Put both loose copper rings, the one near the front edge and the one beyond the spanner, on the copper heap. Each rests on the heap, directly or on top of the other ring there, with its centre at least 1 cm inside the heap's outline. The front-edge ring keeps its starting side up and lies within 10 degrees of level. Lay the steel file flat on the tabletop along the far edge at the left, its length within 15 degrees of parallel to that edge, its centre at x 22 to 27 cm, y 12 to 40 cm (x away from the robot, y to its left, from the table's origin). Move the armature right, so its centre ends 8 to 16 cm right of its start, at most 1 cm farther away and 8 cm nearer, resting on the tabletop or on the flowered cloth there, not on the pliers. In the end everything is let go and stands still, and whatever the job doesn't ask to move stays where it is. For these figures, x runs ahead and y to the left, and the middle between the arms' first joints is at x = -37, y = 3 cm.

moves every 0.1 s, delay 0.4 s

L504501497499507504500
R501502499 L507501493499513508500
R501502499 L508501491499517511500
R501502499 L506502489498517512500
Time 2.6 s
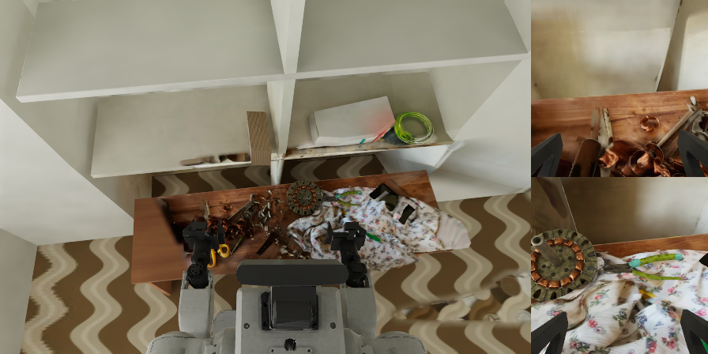C564 R572805358497540592600504502089e569789199 L451798357499534594600498501089e456788197

L508500490498517512495
L508499491499517512495
L509500491499517511500
L509501491499517511500
L509500491499517511500
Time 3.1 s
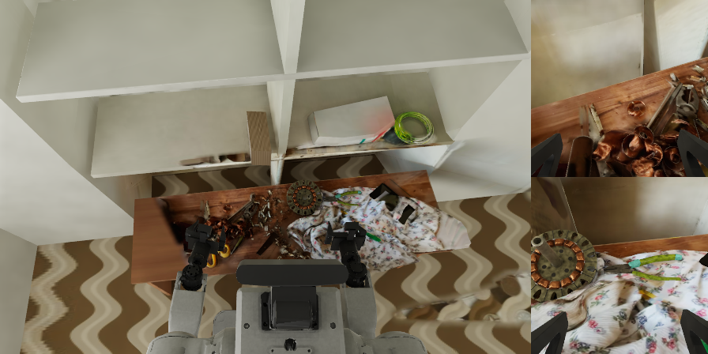C564 R572805358497540592600504502089e569789199 L456800354517538591597511478088e441786196

L509499492499517511500
L508498492500517511495
L509498492500518511495
L509498493500518511500
L509498494500517511500
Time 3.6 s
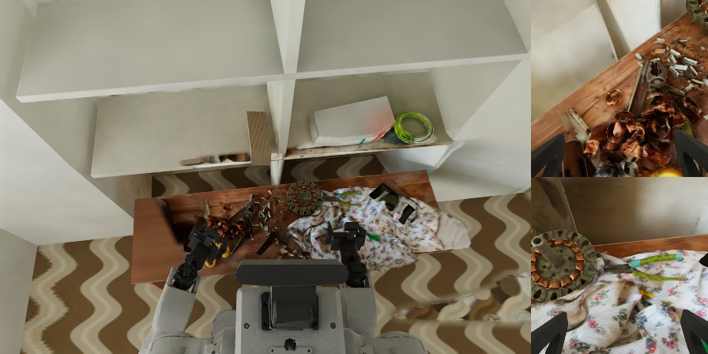C564 R572805358497540592600504502089e569789199 L461802349535547581582526450084e418780199

L509497494500517511500
L510497493499518510500
L509497494500518510495
L508497495500517511495
L509497494500517511500
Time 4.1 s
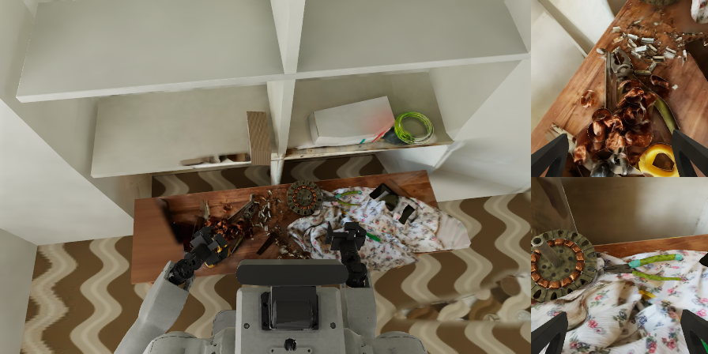C564 R572805358497540592600504502089e569789199 L467803343549558565555537425079e397771208

L509496495500517510500
L508496496501517510500
L509496496500518510500
L509496496500518510500
L508495498501517510500
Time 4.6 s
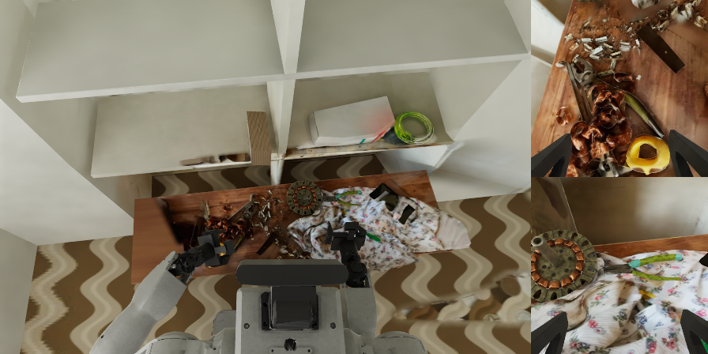C564 R572805358497540592600504502089e569789199 L471804338554569548526540412074e384764220

L508495498501517510494
L510496497500517510494
L510495499501517510495
L511494500501517509500
L511494499501517509500
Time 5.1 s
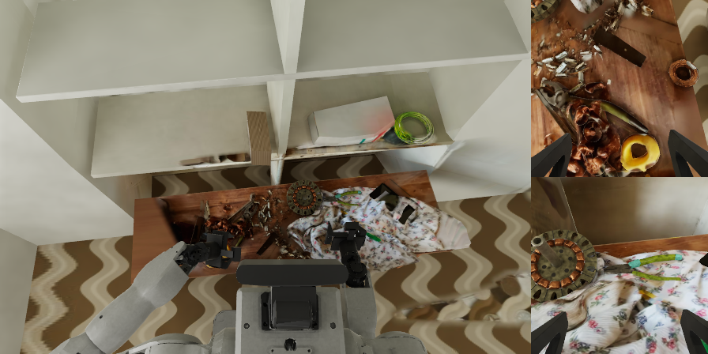C564 R572805358497540592600504502089e569789199 L476806333553580528491538408073e377759235

L511495498501517509500
L512495498501517509500
L513496498500518508500
L514496499500518508495
L513496499500517509495
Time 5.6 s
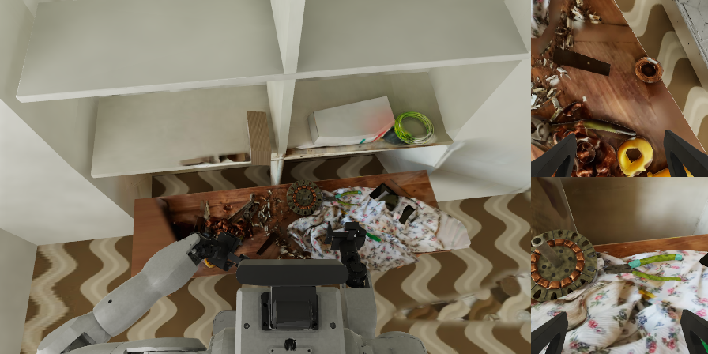C564 R572805358497540592600504502089e569789199 L480806328541591509454529416067e378760250

L513497499500517509495
L513498499500517508500
L511500500500517508500e511500534
L511501499500517509500e509496538
L508502501500518510500e511494539
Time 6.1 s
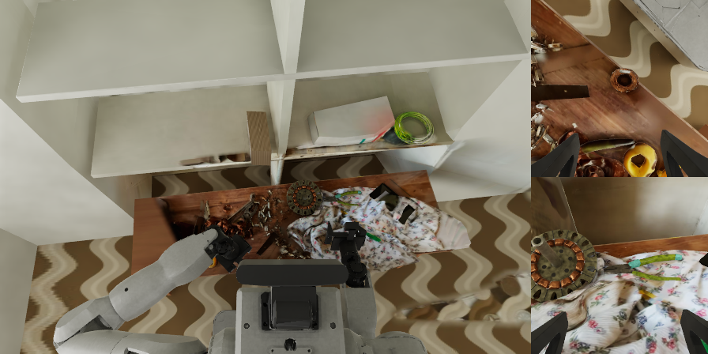C564 R572805358497540592600504502089e569789199 L484807323525596494426515434062e383764263

L508503503501518510500e514496538
L510509505501511505500
L509513505502504501500
L504516503e499494508
L502514499e495490510
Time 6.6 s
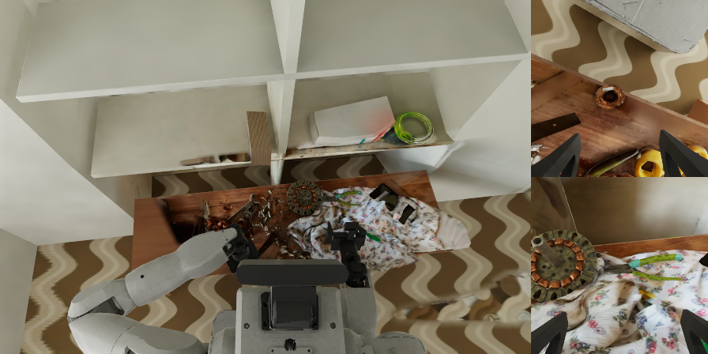C564 R572805358497540592600504502089e569789199 L487810320506599486409500458060e388764275

L501508502
L502503510
L503506504
L503507501e498492509
L503507500e497490511
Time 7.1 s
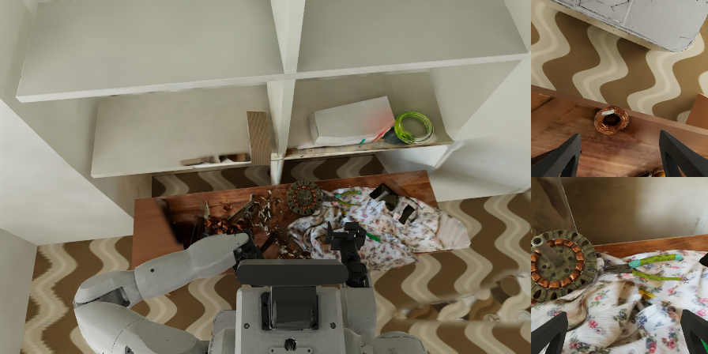C564 R572805358497540592600504502089e569789199 L490817319504599485408498462060e389763281

L502504503
L501499510
L502499504
L503499502
L503498502
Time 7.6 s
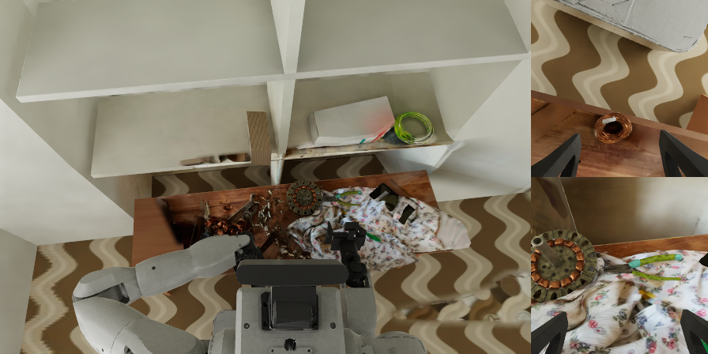C564 R572805358497540592600504502089e569789199 L490821318504599485408498462060e388761283

L503499502
L503499502
L503498502
L503499502
L503499502
L503499502
L503499502
L503499502
L502499502
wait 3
L501511502
L501522504
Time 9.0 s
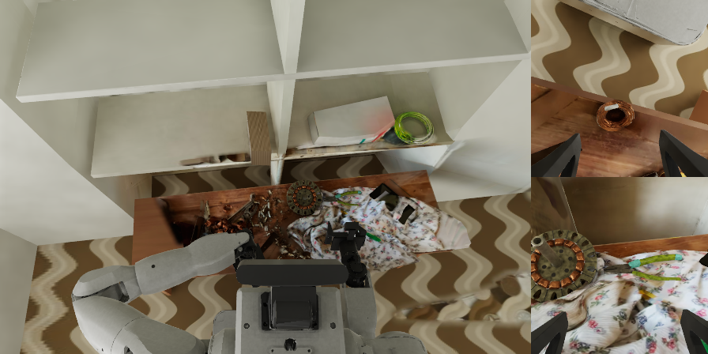C564 R572805358497540592600504502089e569789199 L490821320504599487408499461060e388761284

L501528503
L502527500
L502520498e503501503
L502515498e501499504
L500506500499501500460
L500504502500500500460
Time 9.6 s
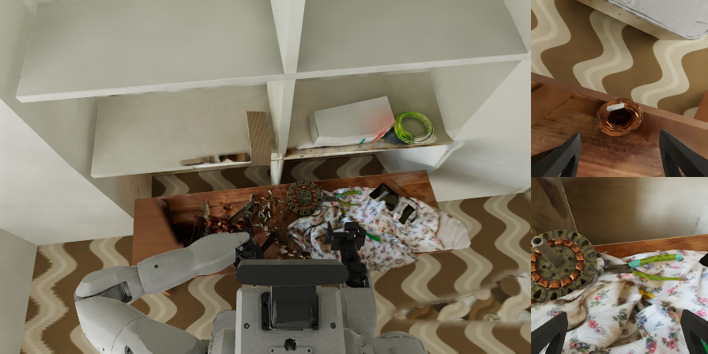C564 R572805358497540592600504502089e569789199 L490829323505599488408499460060e390762284

L499503500500500500473
L499503499500500500488
L499503499500500500488
L500502499500500500488
L500480499
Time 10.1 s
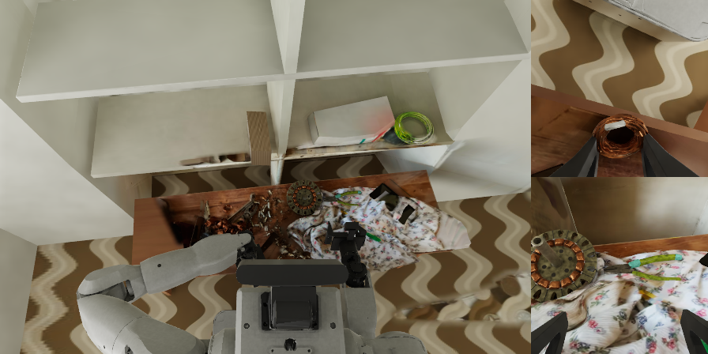C564 R572805358497540592600504502089e569789199 L491832323505599487408500461032e390762285

L500458499
L500466498
L500484506
hold
L499503495
hold
L500498501
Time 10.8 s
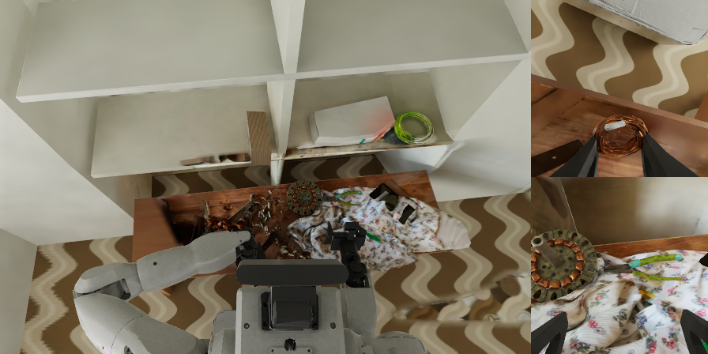C564 R572805358497540592600504502089e569789199 L491821322506599487408500461032e389760286

L500498502
L500498502
L500498502
L500499502
hold
L494495513500496500490
L487490526500492500490
L484488532500491500490
L482490535501491501490
L483493533500490500490e493485510
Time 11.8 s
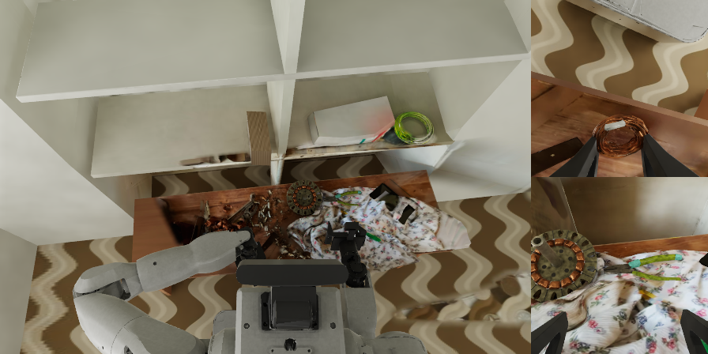C564 R572805358497540592600504502089e569789199 L491822322505599486408500460032e388759287

L486495527500492500490e494486510
L484495532501492501490
L484497533501491501490
L486499527501492500490
L487501527501492500490
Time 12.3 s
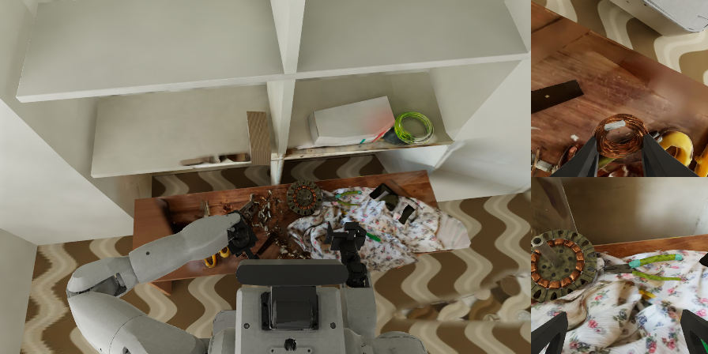C564 R572805358497540592600504502089e569789199 L484818335508599486415499447032e386755289

L486503529500491500490
L488502527500492500490
L493509518500496500490e501496506
L497516509e502499505
L500514505
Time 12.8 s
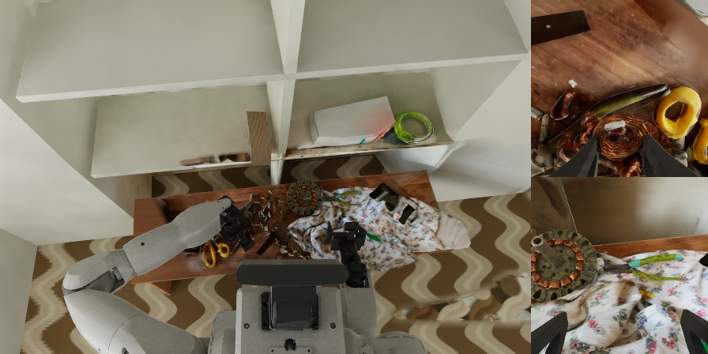C564 R572805358497540592600504502089e569789199 L476819348508599488423499436032e385752291

L501509503
L502507500
L502506500
L502507500
L502505500
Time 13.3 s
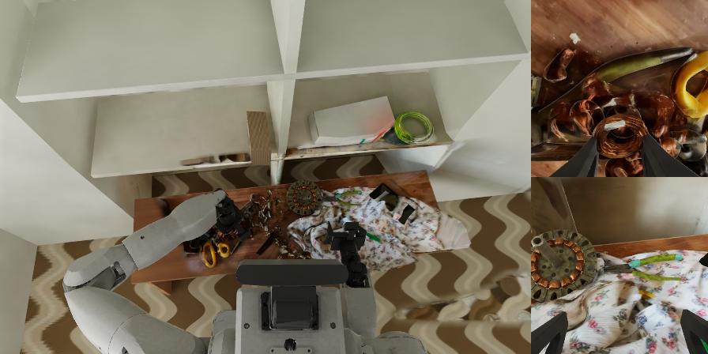C564 R572805358497540592600504502089e569789199 L472823356508599489427499431032e386751293

L502502499
L502500499500501499514
L502500500500501499511
L502501500500501500508
L501501499
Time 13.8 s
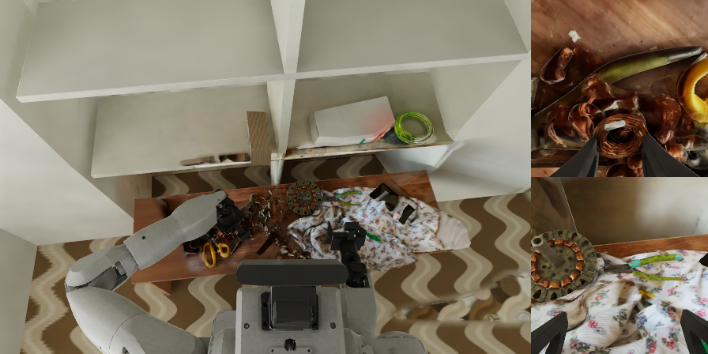C564 R572805358497540592600504502089e569789199 L472825356509599489428499431032e386752293

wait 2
L501491499500500500506
L500482499500500500506
L500485500
L500492502
L499497503
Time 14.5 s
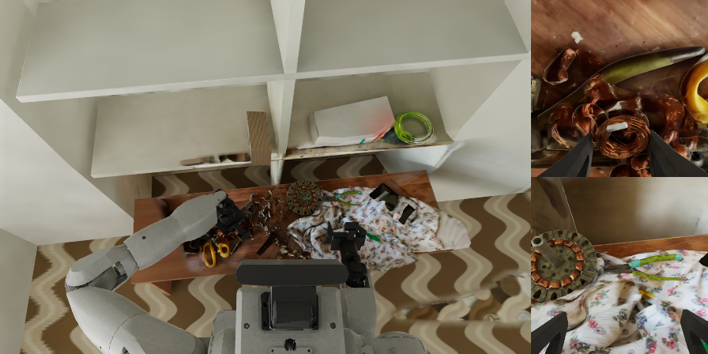C564 R572805358497540592600504502089e569789199 L472825357509599489427499431044e386752293

L499498501
L500498501
L500499501
L500499501
L500498501
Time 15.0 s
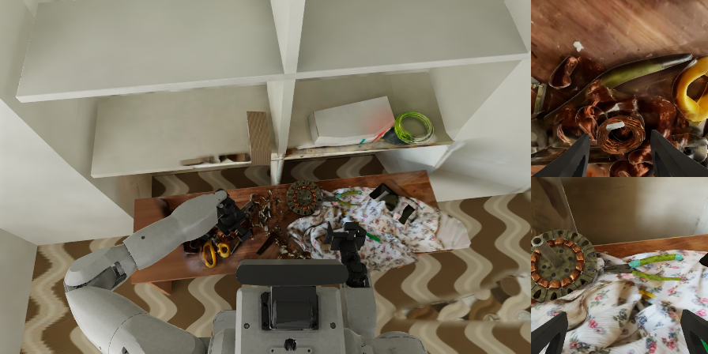C564 R572805358497540592600504502089e569789199 L473822355509599489427499432047e386751294

L500498501
hold
L497488510501500500500
L494477519502500501500
L491478531504500502505
L490486538505500503505
L491495532503500503500
L494500528502501502500
L496502525502501502500
L495503523503500502500e506494513
L496502520502500502500e504493511
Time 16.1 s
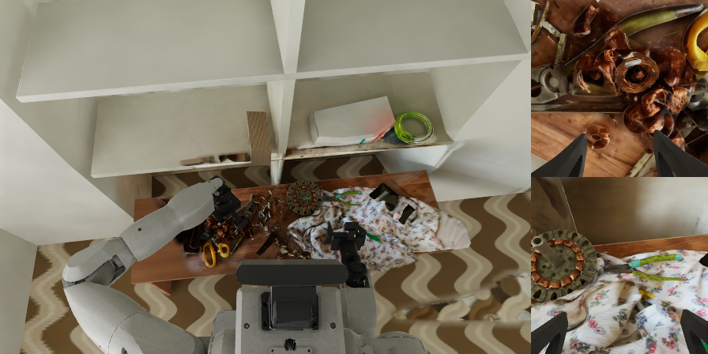C564 R572805358497540592600504502089e569789199 L468815367506600494428500431051e386748297

L498503514
L500506509
L502509502
L501509502
L501510501
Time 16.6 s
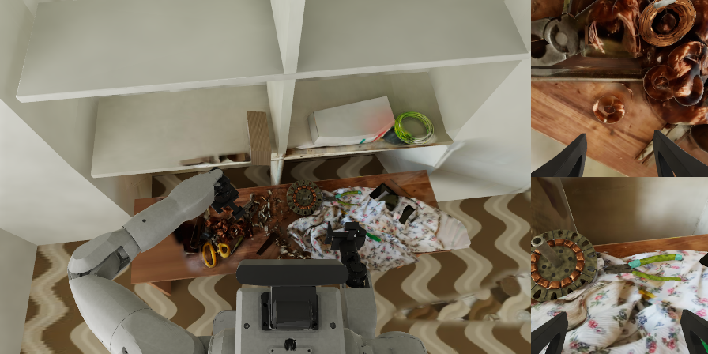C564 R572805358497540592600504502089e569789199 L465817377502600496427499431051e389747302

L501510501
L501510501
L501508500
L501504500
L502502499
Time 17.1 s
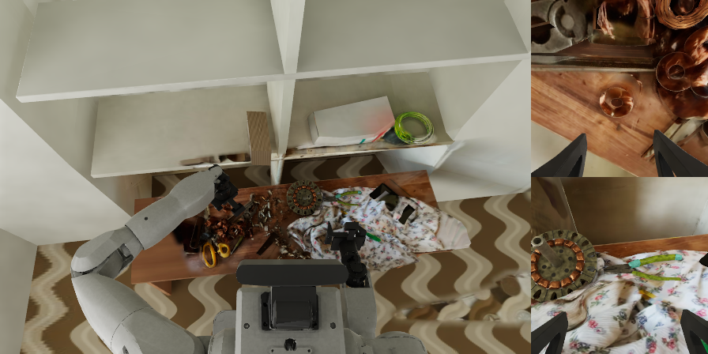C564 R572805358497540592600504502089e569789199 L465819380502600497428499431051e390747303

L502502499
L502502499
L502502499
L501501499
L500501500
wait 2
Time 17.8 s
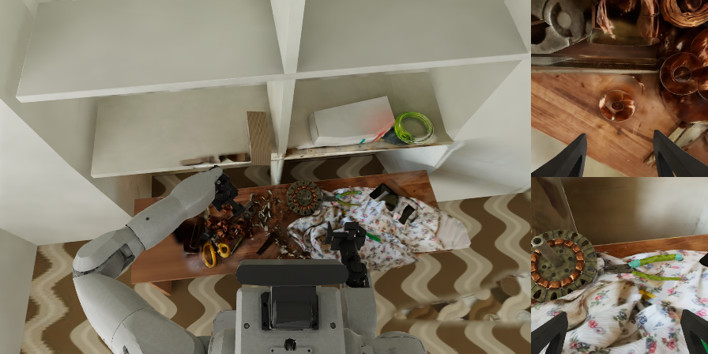C564 R572805358497540592600504502089e569789199 L465821380502600497427499431051e391748303

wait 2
L501510500501500500506
L502521499500500500506
L502526497499500500505
L503524496
L502517498
L501512500
L500506500500500500461
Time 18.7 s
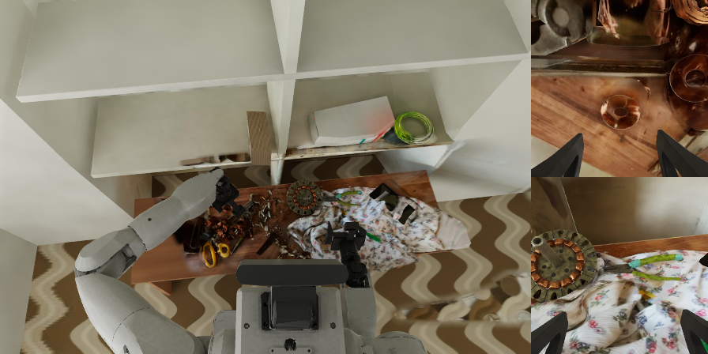C564 R572805358497540592600504502089e569789199 L465826380502600498427500431057e392750303

L500502501500500500461
L500501501500500500475
L501501500500500500491
L501501500501500500491
L500501500501500500491
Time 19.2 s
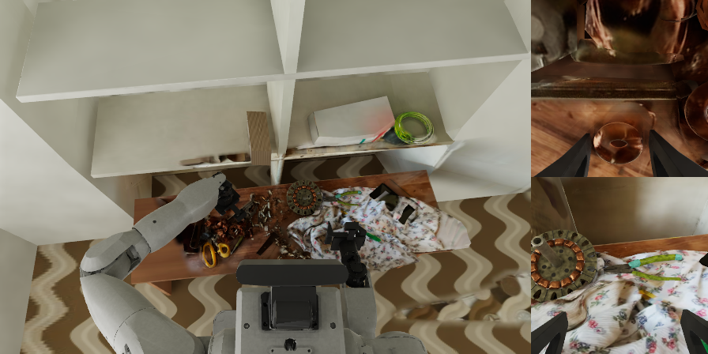C564 R572805358497540592600504502089e569789199 L466832380502600497427499432029e394752303

L500479500
L500457500
L500464500
L498479509
L497496504
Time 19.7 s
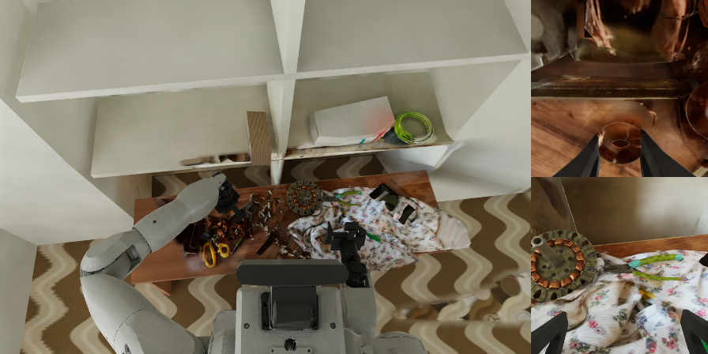C564 R572805358497540592600504502089e569789199 L466832379501600497427499432029e394751303

L498502498
L499503497
hold
hold
hold
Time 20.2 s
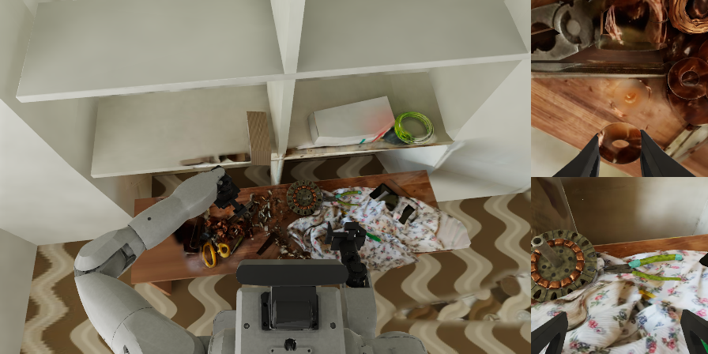C564 R572805358497540592600504502089e569789199 L467821380502600498426500432029e392748304

L495494487
L491488474
L486486465
L483492463
L485496462
L488498466
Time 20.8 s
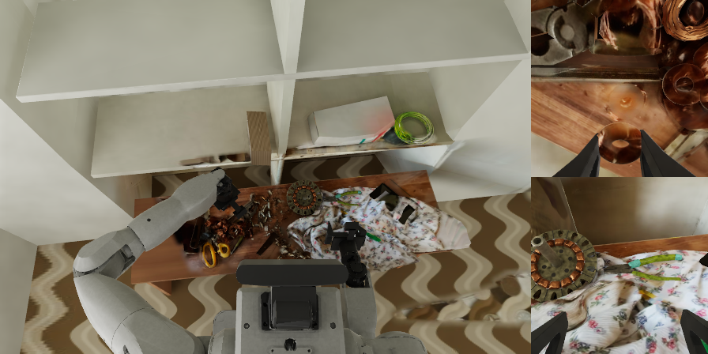C564 R572805358497540592600504502089e569789199 L466820376502600498427501432029e389748301

L490508472
L492515479
L494516482
L497513488
L500510495
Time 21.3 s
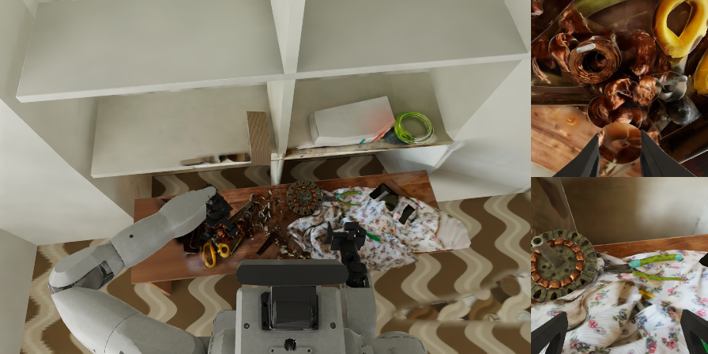C564 R572805358497540592600504502089e569789199 L460818361502600498427500432029e380744291

L500509499
L501507500
L501504501
L501502500
L501501500500500499514
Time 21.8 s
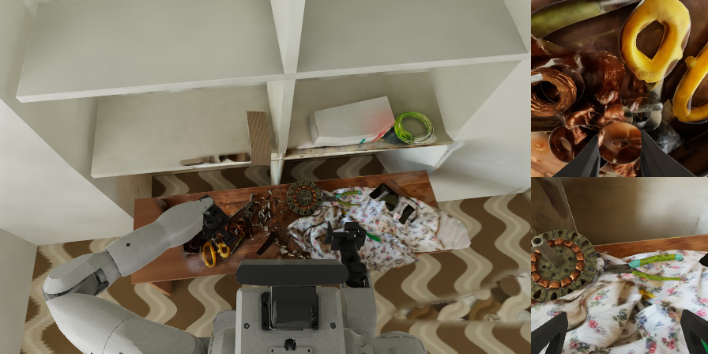C564 R572805358497540592600504502089e569789199 L458824354502600497427499432029e377744287

L501500499500500500511
L501500499499500500508
hold
hold
hold
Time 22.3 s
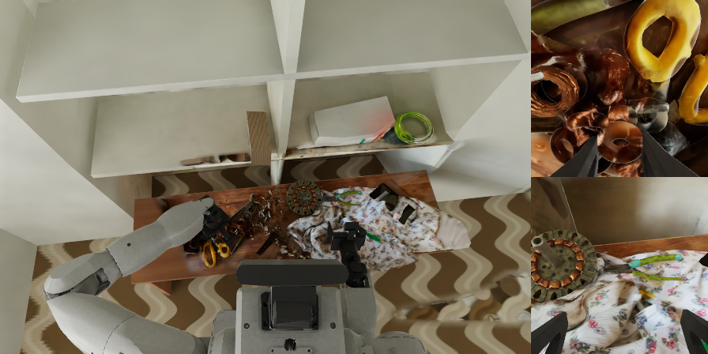C564 R572805358497540592600504502089e569789199 L458825355502600498427500431040e378745287

L500491500500501500506
L500482500500501500506
L499486500
L500492502
L499498502
hold
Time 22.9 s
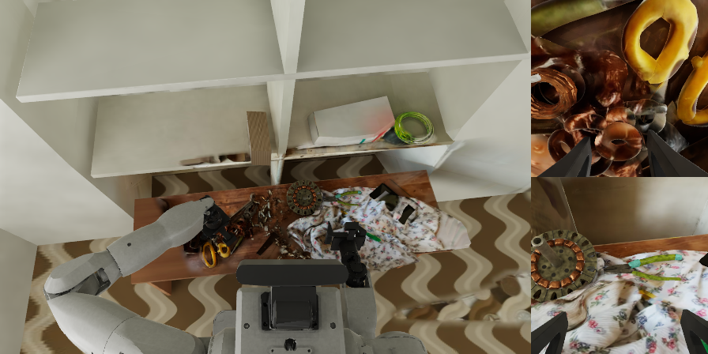C564 R572805358497540592600504502089e569789199 L458825354502600497427499432043e378745287

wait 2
R496497503498494495500 L497484498
R492493506496488490500 L494470497
R492491508495486487500 L481468495
R494485513497487487500 L471473496
R495488511499491491500 L473486493
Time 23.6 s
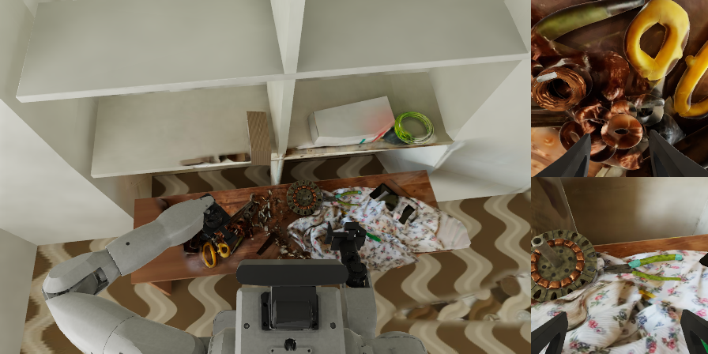C564 R571805358496541591600503503089e570789200 L459821354502600497426499432045e376743287

R494490510498490492500 L471491490
R493492509497489490500 L470491489
R493490509498490491500 L475493489
R497487511499491490500 L468492491
R494489509497489490500 L468490490
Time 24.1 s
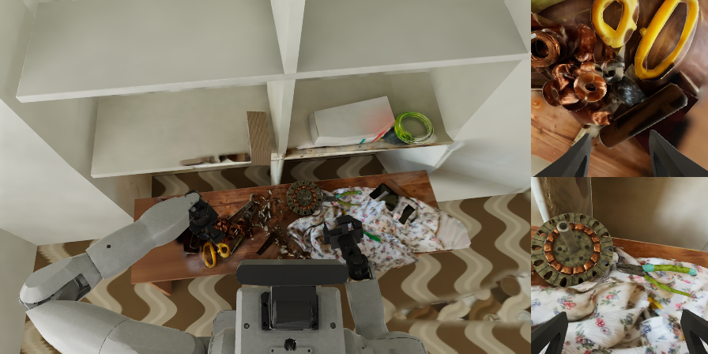C564 R567803360487550586596486523089e589790207 L447809352501600497427499432045e369734280

R494490508498490492500 L473491490
R499488511499491490500 L470491490
R496490510497490489500 L468491489
R493491509498490492500 L474492490
R498488513499490490500 L484496494
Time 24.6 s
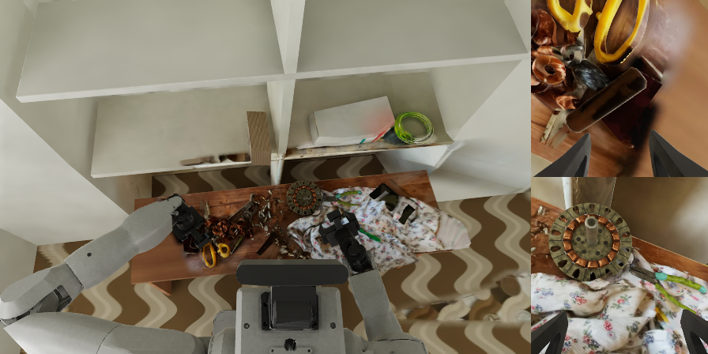C564 R562800362478557579587474543089e604789217 L434805347501600497427499432045e362725271

R495490512497488487500 L495498499
R491489512496485486500 L504500500
R499484517498486485500e538481551 L504500500
R499485517498486486492e533479551 L502500500
R495487516497487486492 L502499500
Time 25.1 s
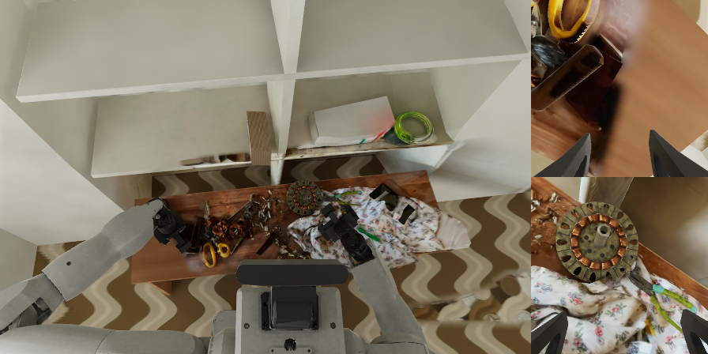C564 R559799364475565572575466557089e618785229 L424803343500600497427498431045e358717264

R494489515497486486489
R494487517498487487494e518480549
R494488515497486487490
R498487518497486485494e518473553
R495487518497484484491e512474555
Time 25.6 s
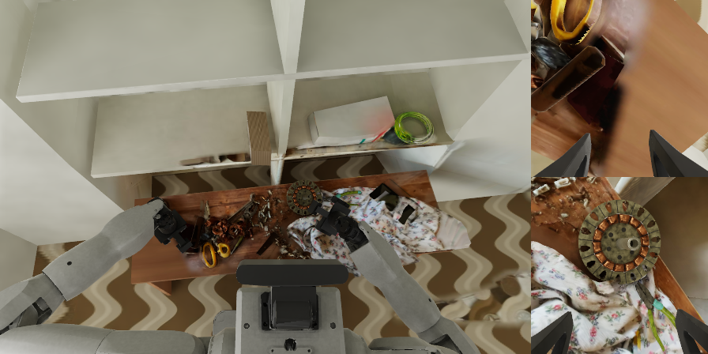C564 R554796368475577558545456578078e633776252 L424803343501600497427499431045e358717264

R493487519496482483494e507474556
R493487519496481483491e503475556
R494488520496481482494e499476555
R494490520496480481491e496478553
R494491519495480481494e492481551
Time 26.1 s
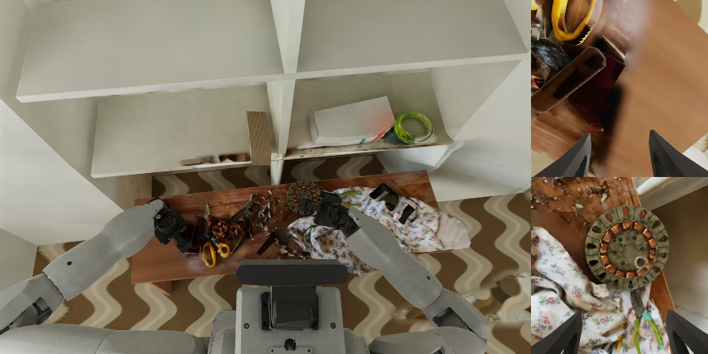C564 R549795370478586547519457588063e638769271 L425802343501600497427499432045e358717264

R495498520497486486500e488491537
R494503521500492492500e485501523
R493506516501497498500
R495508508
R497508505
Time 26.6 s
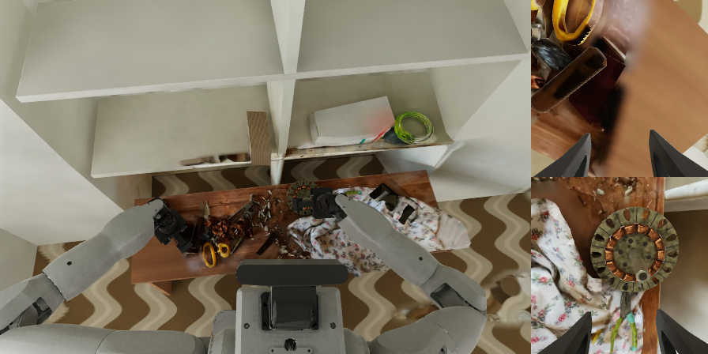C564 R547796374489593535487463592051e637763286 L425802343501600497427499432045e358717264

R498508505e490511497
R497507504e488512496
R495509502
R496514497498499499500
R498511498
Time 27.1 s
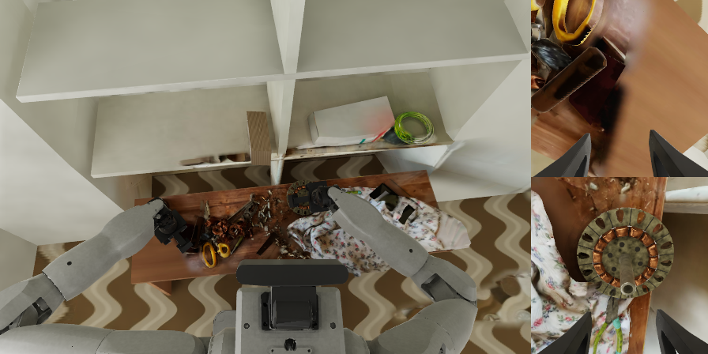C564 R546798380490593536484462591051e632765290 L425802343501600497427499432045e358717264

R499506499e494507496
R499503499e495506496
R498504497
R499506495
R499505496
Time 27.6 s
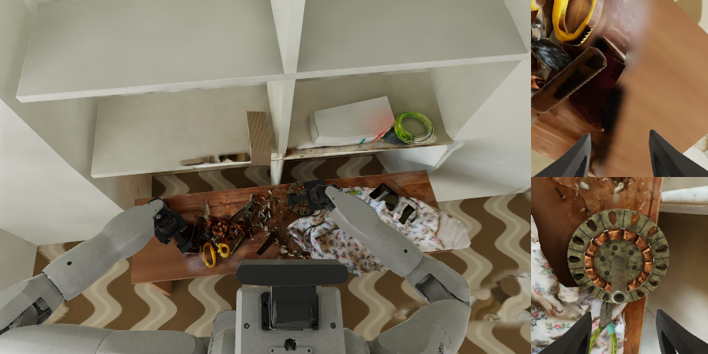C564 R545800382490592537483462591051e629767290 L425802343501600497427499432045e358717264

R499504497
R499504497
R499504497
R500504496
R500504496
R499504497
R500504497
R499503497
R500503498
R500503498
R499503498
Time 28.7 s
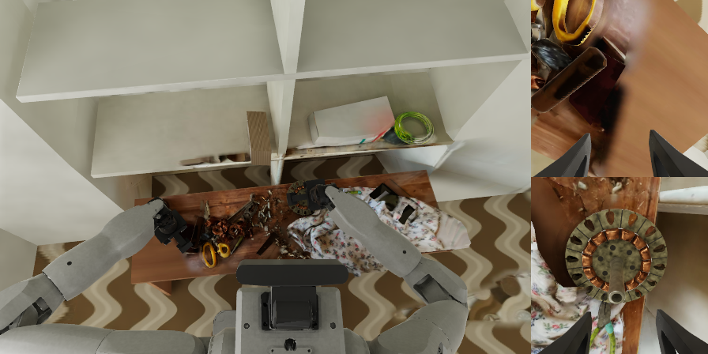C564 R544800382490592537483462591051e628769289 L425802343501600497427499432045e358718264

R499503497
R499503498
R500503498
R500502498
R500502498
R500502498
R499516502499500501500
R499528506
R499527504
R498522501498499501500
R497518503
R498517505499500502500e489511494
R499516503e490510494
R498514501
R498509499
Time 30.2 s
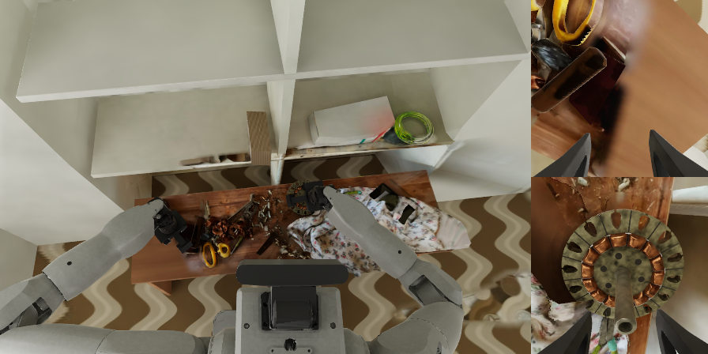C564 R544810385489593536483463591051e625772288 L425802343501600497427499432045e358718264

R498507500
R499507502
R498509502
R498510501
R498509500
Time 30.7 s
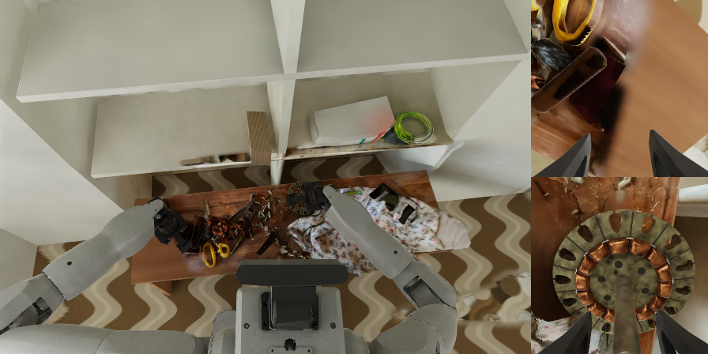C564 R544815386488593535484464592051e622774287 L425802343501600497427499432045e358718264

R499506499500500500460
R499503499500500500460
R499502500500500500464
R500502499500500500484
R500502499500500500485
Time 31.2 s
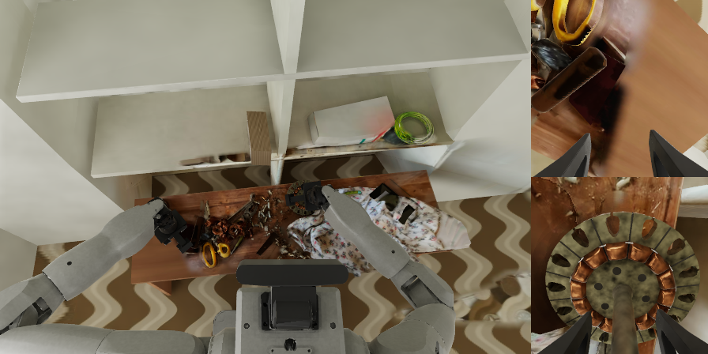C564 R544818387488593535484464592036e621775287 L425802343501600497427499432045e358718264

R500502499500500500485
R499502499
R499502499
R500502499
R500502499
R499502499
R500502499
R500502499
R499502499
R500502499
R499502499
R499502499
R500502499
R500502499
R499502499
R498488508
R497473517
R502460513
R509450507
R519453502506499502490
R528458506510500501490
